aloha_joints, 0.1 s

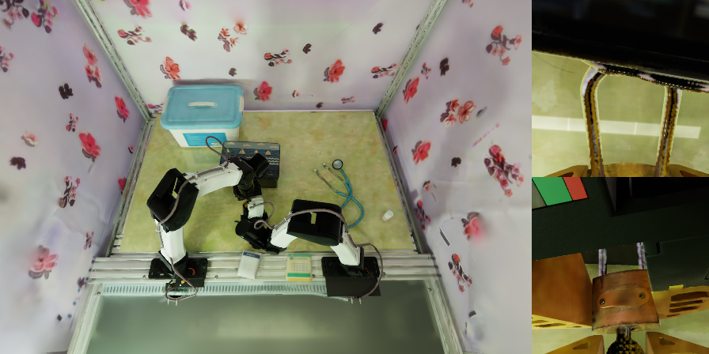R joints 76 120 45 42 60 37, 241 53 37, 94 20 -29, 17 -98 -12, 15. L joints -43 108 73 -48 -2 -51, 269 57 39, 10 -6 -99, 13 -99 7, 29. Camera -165 -3 950, 50 -1 -87, -1 -100 0
[-0.756, 1.880, 1.279, -0.842, -0.032, -0.889, 0.31, 1.324, 2.089, 0.779, 0.734, 1.040, 0.640, 0.16]

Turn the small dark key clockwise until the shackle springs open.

[-0.743, 1.843, 1.221, -0.818, 0.053, -0.849, 0.18, 1.268, 2.004, 0.681, 0.846, 0.872, 0.760, 0.09]
